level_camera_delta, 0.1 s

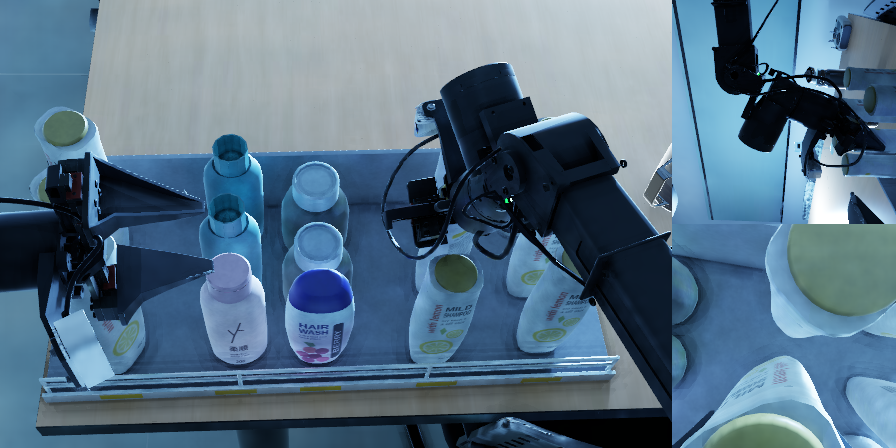R 148 707 445, -7 92 39, 98 -1 20, 46. L -86 543 317, 100 0 10, 0 100 0, 84. Camera 872, 3 85 52, 100 -4 0

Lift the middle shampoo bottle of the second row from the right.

R499465503505501504454 L500489496499497500501
